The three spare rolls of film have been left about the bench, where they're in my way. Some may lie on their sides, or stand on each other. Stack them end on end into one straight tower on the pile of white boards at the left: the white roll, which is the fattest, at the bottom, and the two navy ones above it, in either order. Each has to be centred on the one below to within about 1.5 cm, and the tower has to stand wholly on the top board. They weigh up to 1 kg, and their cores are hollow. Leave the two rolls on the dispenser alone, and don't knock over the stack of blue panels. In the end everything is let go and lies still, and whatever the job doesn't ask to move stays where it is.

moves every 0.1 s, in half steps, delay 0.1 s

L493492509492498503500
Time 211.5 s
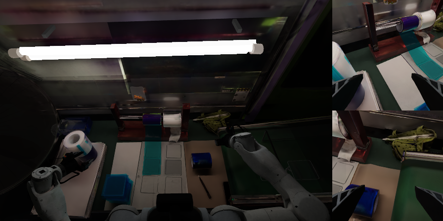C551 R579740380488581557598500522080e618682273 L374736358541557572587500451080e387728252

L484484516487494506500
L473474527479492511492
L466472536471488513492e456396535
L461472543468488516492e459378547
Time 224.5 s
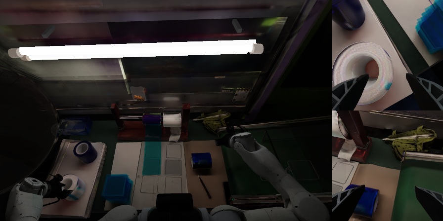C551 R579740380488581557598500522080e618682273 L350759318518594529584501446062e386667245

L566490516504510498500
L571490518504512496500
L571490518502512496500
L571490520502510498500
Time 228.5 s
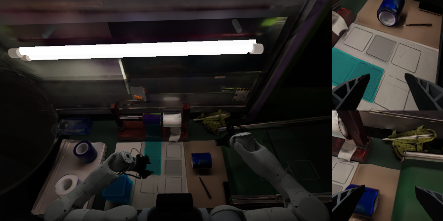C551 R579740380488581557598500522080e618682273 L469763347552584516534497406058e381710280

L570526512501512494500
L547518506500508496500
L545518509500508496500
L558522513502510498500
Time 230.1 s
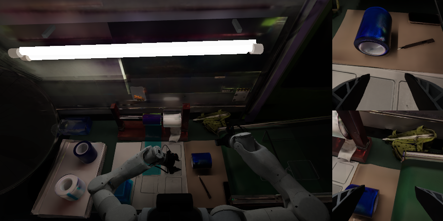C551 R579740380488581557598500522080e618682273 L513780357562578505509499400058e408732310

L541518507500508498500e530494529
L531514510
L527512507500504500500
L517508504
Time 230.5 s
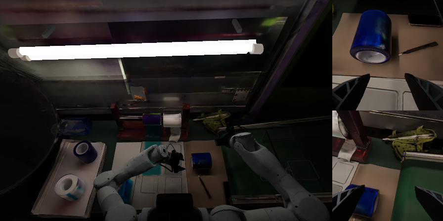C551 R579740380488581557598500522080e618682273 L520783358563577503505499400058e413732314

L512506503
L514506502502502498500
L514506502
L510508503e507492509
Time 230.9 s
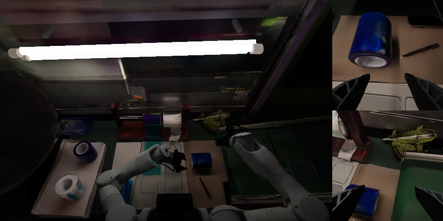C551 R579740380488581557598500522080e618682273 L523783359564577503504500400058e415732316

L510508501500502500500e507490511
L508506503
L510504501500502500500
L510504499
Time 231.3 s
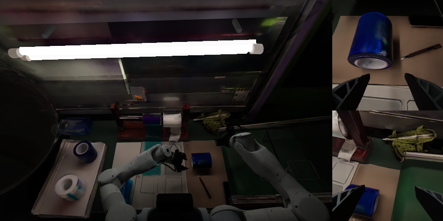C551 R579740380488581557598500522080e618682273 L525784360564577502503500400058e417731317

L504502500
hold
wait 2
L514520500
L529538503
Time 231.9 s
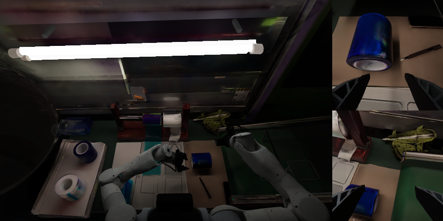C551 R579740380488581557598500522080e618682273 L526786360564577502503501400058e419733318

L540552497
L544558499
L532542498
L532540498
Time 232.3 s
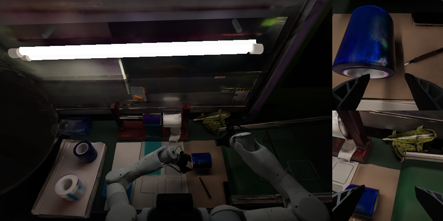C551 R579740380488581557598500522080e618682273 L534795360564577501502500400058e426736319

L542546501
L532536494
L524528497
L527530503
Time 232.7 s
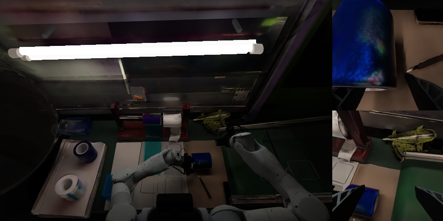C551 R579740380488581557598500522080e618682273 L540802361564577502503501400058e433739319

L522522495500500500460
L506510497498500500460
L500502500500500500460
L500502498500500500467
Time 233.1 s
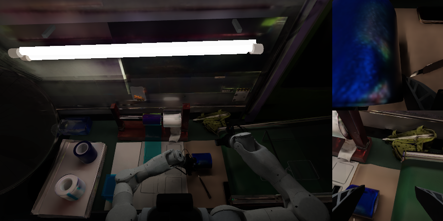C551 R579740380488581557598500522080e618682273 L543804361564577502502500400034e436739319

L500502498500500500467
L500502498500500500466
L500484498
L500468498
L502444502
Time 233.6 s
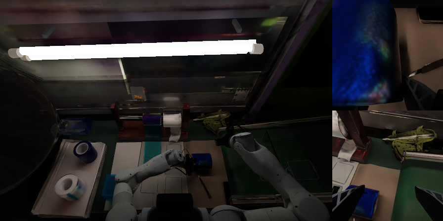C551 R579740380488581557598500522080e618682273 L542802360564577502502500400032e435739320

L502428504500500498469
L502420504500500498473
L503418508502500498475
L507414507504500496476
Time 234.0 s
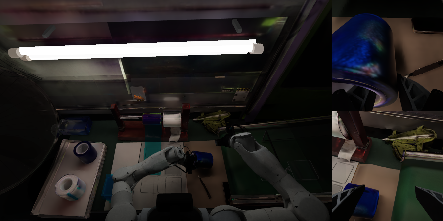C551 R579740380488581557598500522080e618682273 L542790359563578501503499400023e433735322

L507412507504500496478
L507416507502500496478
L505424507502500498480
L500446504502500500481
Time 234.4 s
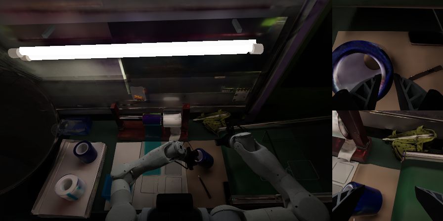C551 R579740380488581557598500522080e618682273 L543775360564577502503500400001e432731324

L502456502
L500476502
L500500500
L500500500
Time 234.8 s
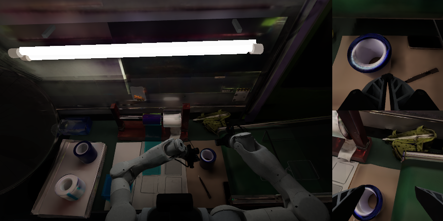C551 R579740380488581557598500522080e618682273 L543770360564577502503501400000e432729325

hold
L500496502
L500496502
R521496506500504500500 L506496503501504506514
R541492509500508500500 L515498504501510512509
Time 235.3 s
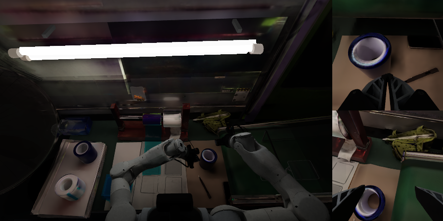C551 R580739380488581557598500521080e618682272 L543770360563578501502500400004e434727326

R558488515500510500500 L523498505504514516517
R567488518500512500500 L525498507504514518511
R562488517502512500500 L523498507504514518507
R556488513500510502500 L521500508504514518516e549436526
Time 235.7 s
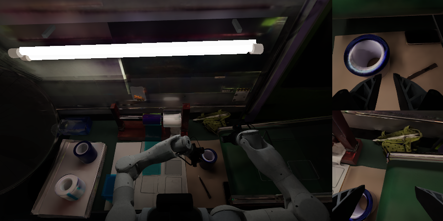C551 R592737383493581558599499513080e618682272 L548769361553585496491501400020e442719331

R550490512500510502500e494472501 L521500508504512518516e551436522
R546490513500508500500e492464501 L517498510504510516508
R538478514502506498500 L515498506501510512500
R523484509 L507500505503506508500
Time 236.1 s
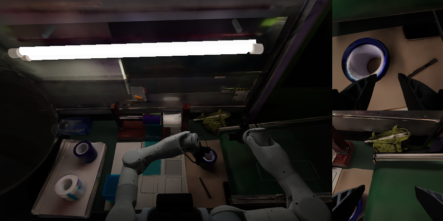C551 R601735386495581558600500508080e618679272 L552769361544590493483501401035e452709335

R517496504 L509500505503506508513
R519498504500502500500e492472501 L513502505501508510513
R521498504500504498500e490464501 L515500504501508510507e542460501
R517488506 L509500507503506510500e536464500
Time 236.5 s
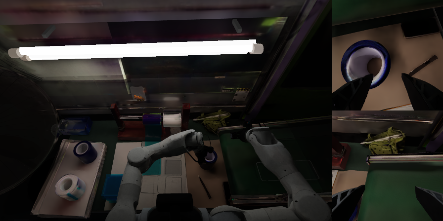C551 R605736386497582558600500506080e617676272 L554769361538592491478500402048e458704335

R511488507502502500500 L505500509505506509500
R510498503 L506500503501504506500
R504500502e490470501 L506500503501504506507
Re486464502 L509500505503506508507
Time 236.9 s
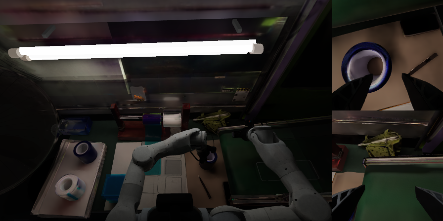C551 R606736387496581558600501505080e616673273 L556769362533594492475500403051e464700334

R504492500 L510500503503506508500
R500492502 L506500503
R500498500 L500500504
hold
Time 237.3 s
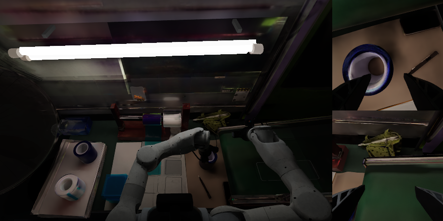C551 R606734387497581558600500505080e615670273 L557769363530595492473500404054e468698334

hold
hold
hold
hold
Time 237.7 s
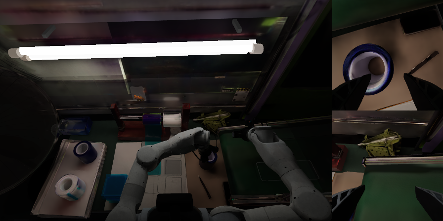C551 R607735387497581558600500505080e615670273 L557769363530595492472501404054e469699333

hold
L504520498
L505540495
L511562491
L515570490
L519572488
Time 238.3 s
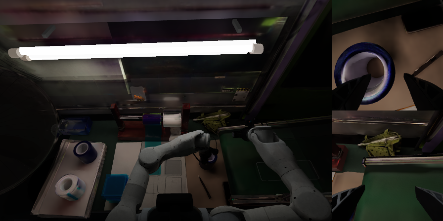C551 R607735387497581558600500505080e614670273 L559779362530595492472501404054e471704332

L519570490
L515560492
L511550495
L506526497498500500460
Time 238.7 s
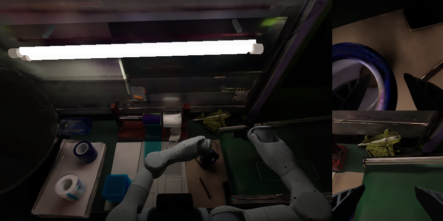C551 R607735387497581558600500505080e614670273 L562791361530595492472501404054e476710329

L502510498498500500460
L500502500500500500460
L502502498500500500476
L502502496500500500477
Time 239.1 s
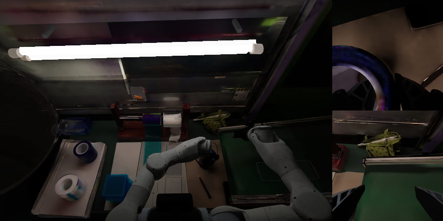C551 R607735387497581558600500505080e614670273 L562792361530595492472500404024e477711328

L500502496500500500477
L500502498500500500477
L500488498
L500476498
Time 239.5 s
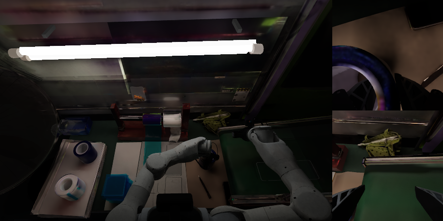C551 R607735387497581558600500505080e614670273 L562792361529595492472500404024e477710329

L502458500
L505446505
L505444505
L505446505
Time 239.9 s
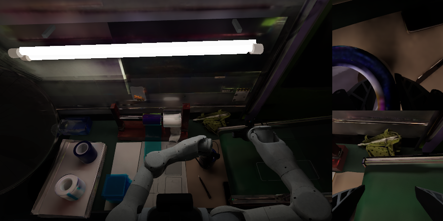C551 R607735387497581558600500505080e614670273 L562784360529595491472500404024e476707330

L505456505
L504464504e494492503
L502478504
L504488502
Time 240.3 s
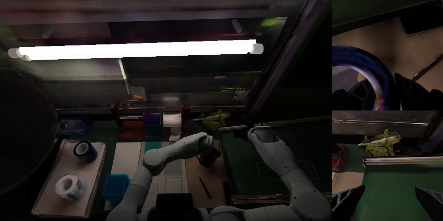C551 R607735387497581558600500505080e614670273 L562778361529595492472500404024e475704331

L502494502
L502494502
L502494502
L502494504
L502496504
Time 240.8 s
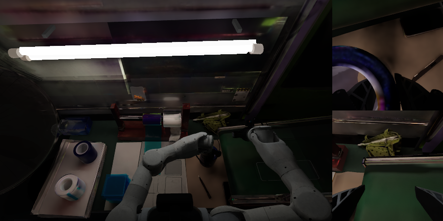C551 R607735387497581558600500505080e614670273 L562778360529595491472500404024e474704331

L502496502
hold
hold
hold
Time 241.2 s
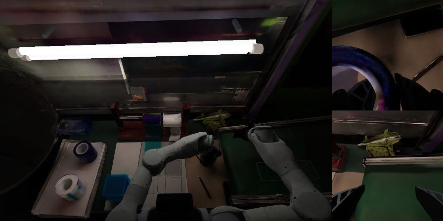C551 R607735387497581558600500505080e614670273 L562778361529595492472500404024e472704332

hold
L480492498500496500490
L459484495500492500490
L441480493500488500490
L436476487500488498490
L438476485498488498490
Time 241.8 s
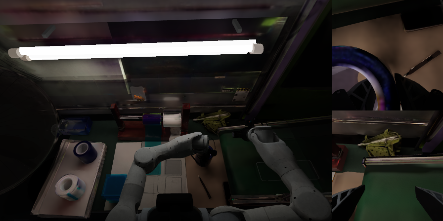C551 R607735387497581558600500505080e614670273 L551774360530595495480501402024e460704334

L438478485498488498490
L438478483498488498490
L434476486500486500490e430426504
L451484498504492504490
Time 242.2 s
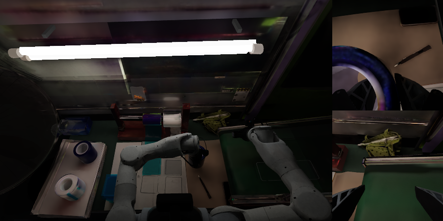C551 R607735387497581558600500505080e614670273 L539769356532595496491499400024e446700336

L450486500502492504490
L440482489498488500490
L427478493502486502490
L451486496502492502490
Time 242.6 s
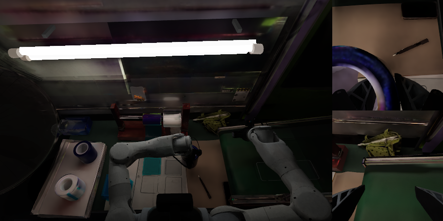C551 R607735387497581558600500505080e614670273 L528765355531595500499500400024e435690334

L453486494500492502490
L441482491500488500490e447462478
L429478492500486500490
L453486495500492502490
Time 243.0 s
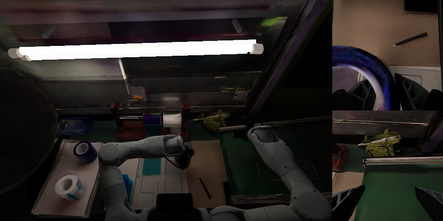C551 R607735387497581558600500505080e614670273 L517761353531595502506500400024e425683331

L455486493500492500490e463468478
L442480489500488500490e450464468
L427476495502484502490
L453484495500490500490
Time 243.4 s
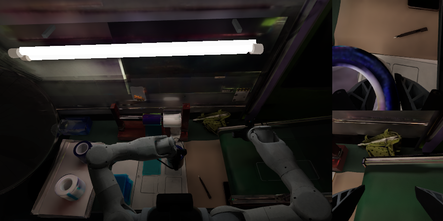C551 R607735387497581558600500505080e614670273 L506757352530595505514501401024e415678325

L455486493500490500490
L442482489500488500490e457466457
L430478490500486500490e447466448
L453484495500490500490
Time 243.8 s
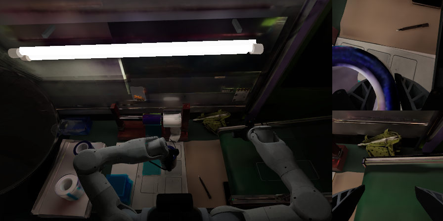C551 R607735387497581558600500505080e614670273 L495753350530595507522500402024e406674318

L453484495500490500490
L440482489500488500490e458482451
L430478490500484500490e456474439
L455484493500490500490
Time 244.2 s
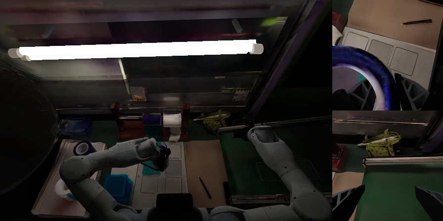C551 R607735387497581558600500505080e614670273 L484750348529595510530501405024e398671308

L455486493500490500490
L440484489498488500490e467486443
L430480490500484500490e467478429
L455486495502490500490
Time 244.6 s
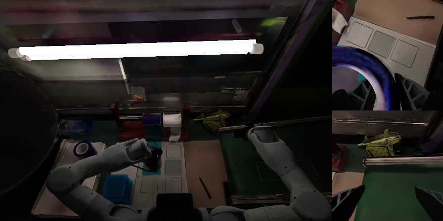C551 R607735387497581558600500505080e614670273 L472746347528595512538501407024e392669298

L455488493500490500490
L440486489498488500490
L428484490500484500490
L455488495502490500490
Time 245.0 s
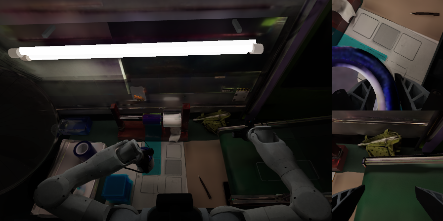C551 R607735387497581558600500505080e614670273 L461744345526596514545501411024e387667286

L455488495502490498490
L440488489500486498490e488492435
L428486490500484500490e492492429
L453488495500490500490
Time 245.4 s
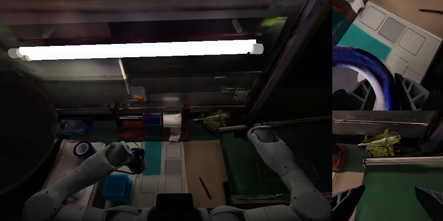C551 R607735387497581558600500505080e614670273 L450742343525596516552501415024e384667274

L455490495500490498490
L438492489500486498490e499496442
L430488490502484498490e512474432
L451490496500488502490
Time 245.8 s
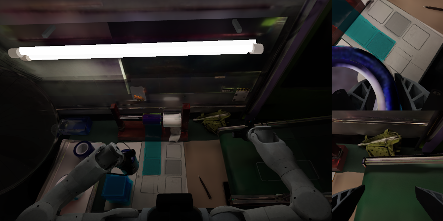C551 R607735387497581558600500505080e614670273 L439740341524595518559501419024e385665264

L449494496500488502490
L437494491500488500490e535446452
L424492489500484500490e546434450
L446496490498486500490
